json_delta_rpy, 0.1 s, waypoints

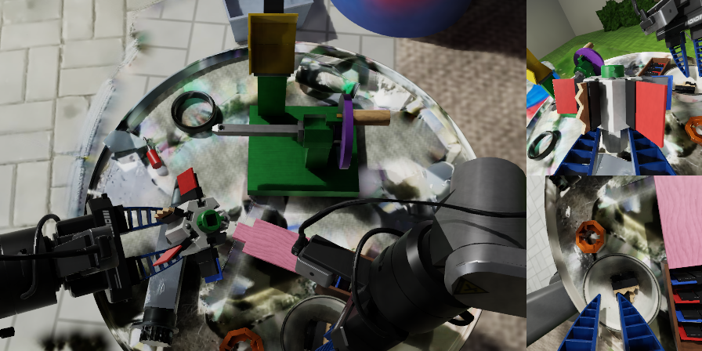R 230 -44 65, -18 40 -90, 80 -46 -37, 21. L 347 138 121, 35 -90 -26, -92 -29 -26, 30. Camera 126 34 797, 41 1 -91, 3 -100 0

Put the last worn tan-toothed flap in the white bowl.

{"right": {"position": {"x": 20.8, "y": 25.2, "z": 55.9}, "rotation": {"roll": -0.5, "pitch": -5.9, "yaw": 9.3}}, "left": {"position": {"x": 0.4, "y": -0.3, "z": -0.1}, "rotation": {"roll": 0.6, "pitch": 0.3, "yaw": -0.2}, "grip": 0.00}}
